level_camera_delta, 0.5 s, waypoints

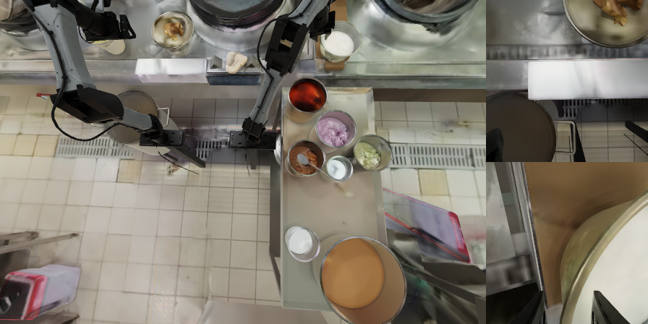R 289 732 674, 35 93 9, 93 -34 -12, 33. L -461 553 556, 2 89 45, 100 -2 -2, 98. Camera 870, -6 98 19, 100 6 0

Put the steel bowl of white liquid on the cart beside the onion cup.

R504504497499503502487 L500500500500500500500
